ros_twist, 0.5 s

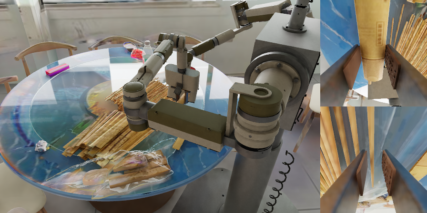R 434 -149 46, -5 36 -93, -99 -14 0, 20. L 377 -55 215, 2 -14 -99, 100 3 1, 33. Camera -47 888 938, 40 -70 -60, -87 -50 0

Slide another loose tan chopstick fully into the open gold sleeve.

right_twist: {linear: {x: -0.001, y: 0.002, z: -0.002}, angular: {x: 0.00, y: 0.00, z: 0.00}}
right_gripper: {position: 0.009}
left_twist: {linear: {x: 0.000, y: 0.000, z: 0.000}, angular: {x: 0.00, y: 0.00, z: 0.00}}
left_gripper: {position: 0.029}
